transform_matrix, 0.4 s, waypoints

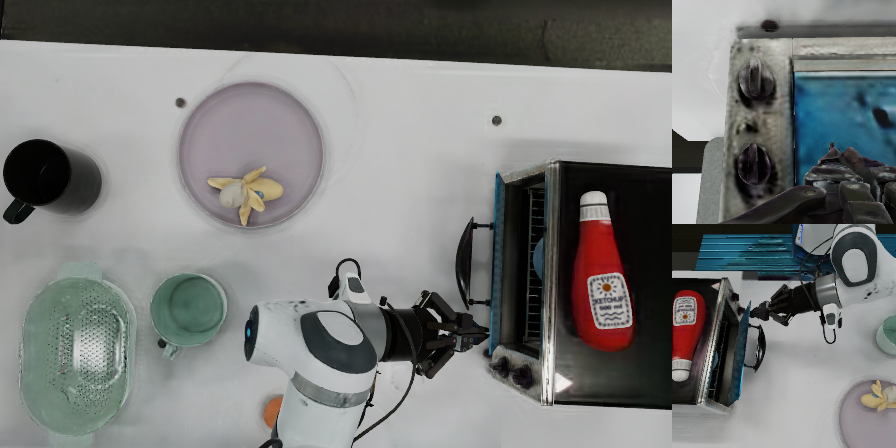R 372 -235 158, -3 -87 -49, 100 -3 0, 0. Camera 491 34 1054, 5 -4 -100, 2 -100 4
matrix: 0.016 0.999 -0.030 0.372 0.491 -0.034 -0.871 -0.235 -0.871 0.000 -0.491 0.158; gripper: 0.000

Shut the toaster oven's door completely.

matrix: 0.012 1.000 -0.021 0.370 0.474 -0.024 -0.880 -0.287 -0.880 0.000 -0.475 0.177
